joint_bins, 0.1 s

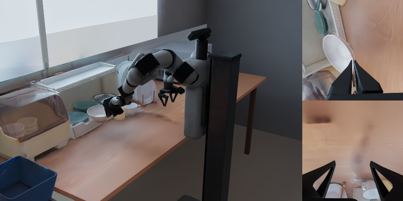R joints -3 74 -7 -141 -23 -51 -92, 337 -184 96, -5 0 -100, 0 100 0, 89. L joints -37 103 -63 -141 -9 17 -12, 420 271 142, 61 -16 -77, -77 8 -63, 5. Torso joints 560. Base. Camera -786 1539 858, 55 -76 -34, -81 -59 0

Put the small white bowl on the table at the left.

128 128 128 128 128 128 128 253 130 125 128 130 126 129 129 0 128 128 128 128
